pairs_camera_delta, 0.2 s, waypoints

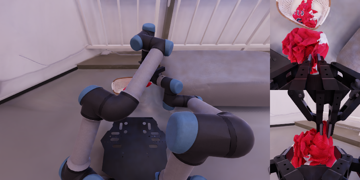R 84 -112 895, -53 -33 78, 83 -42 38, 85. L 83 -165 904, 1 69 73, 83 -41 38, 10. Camera 1002, -1 -69 -73

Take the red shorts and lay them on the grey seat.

R: position x=-9 y=-5 z=+15 rotation rx=+0.0 ry=+0.0 rz=+0.1 | L: position x=+0 y=+0 z=+0 rotation rx=+0.0 ry=+0.0 rz=-0.1 grip=-10
